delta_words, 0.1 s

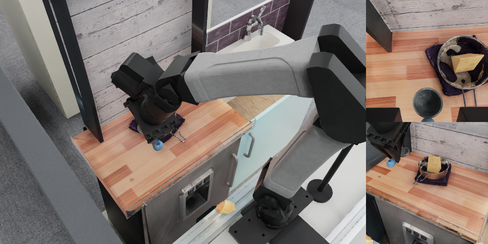R -65 611 454, -30 86 42, 82 1 57, 15. Camera 706, 0 77 64, 100 0 0

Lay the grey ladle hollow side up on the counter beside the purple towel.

R right 44 away 52 tipnear 2 ccw 4 tipright 2 close 15
